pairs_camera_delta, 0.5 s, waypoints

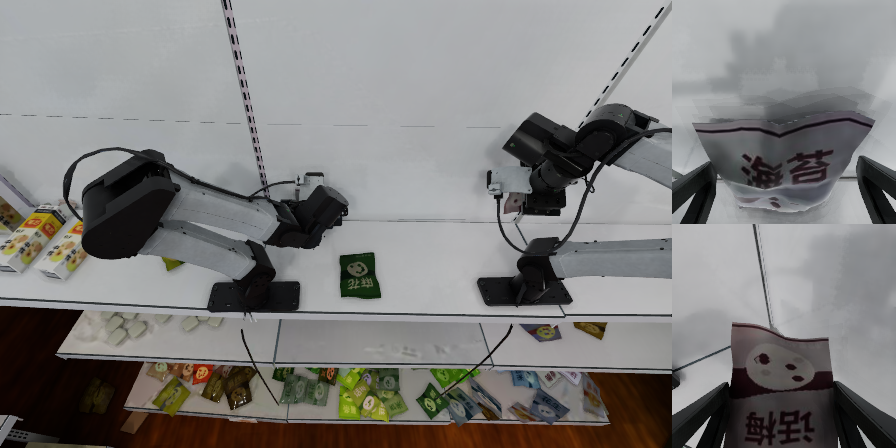R 426 -66 657, 25 17 95, 7 -98 16, 75. L -58 -52 766, -1 -40 92, 100 -1 0, 98. Camera 617, 2 -67 -74

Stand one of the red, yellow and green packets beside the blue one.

R: position x=-63 y=+5 z=+14 rotation rx=-4.9 ry=-5.7 rz=-21.7 grip=-3 | L: position x=-31 y=+19 z=-34 rotation rx=-10.2 ry=-4.5 rz=+8.2 grip=+1
